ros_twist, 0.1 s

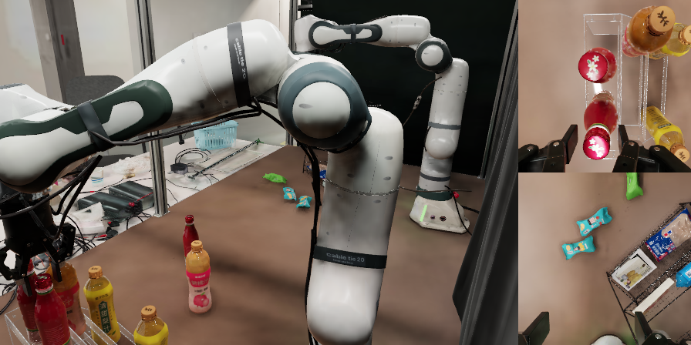R 499 -444 443, -17 -5 -98, 6 -100 4, 88. L 480 780 323, 0 1 -100, -16 -99 -1, 48. Camera -169 1082 762, 49 -80 -35, -85 -53 0

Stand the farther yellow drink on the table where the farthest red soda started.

right_twist: {linear: {x: 0.000, y: 0.000, z: 0.000}, angular: {x: 0.00, y: 0.00, z: 0.00}}
right_gripper: {position: 0.088}
left_twist: {linear: {x: 0.003, y: -0.005, z: 0.095}, angular: {x: 0.00, y: 0.00, z: 0.00}}
left_gripper: {position: 0.060}
